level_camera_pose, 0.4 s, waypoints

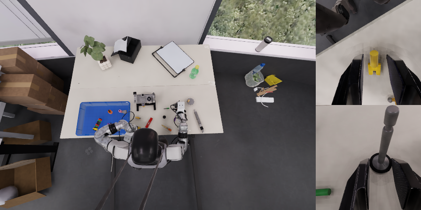R 169 1016 328, -3 54 84, 100 1 3, 25. L -143 1034 123, 15 99 3, -87 12 47, 27. Camera 1053, 1 95 30, 100 -1 0
R542754332497554584600501503025 L464758281515599503413512547027

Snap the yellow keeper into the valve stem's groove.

R542754332497554584600501503012 L464759281515599503412512547000
